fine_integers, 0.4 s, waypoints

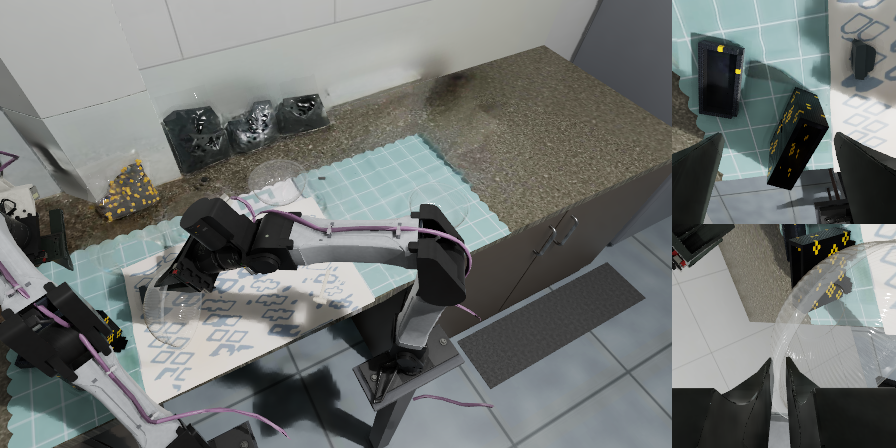R 250 161 262, 53 66 -54, -33 -42 -84, 9. L 416 370 214, 34 -6 -94, -16 -99 1, 86. Camera -218 61 901, 55 -28 -79, -45 -89 0
25006,16111,26174,-20410,7148,-3967,885,41616,36987,21383,30522,-2382,5356,8595

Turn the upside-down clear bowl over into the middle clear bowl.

28081,13119,24586,-21244,6669,-5427,0,41627,36989,21187,30521,-2430,5228,8691
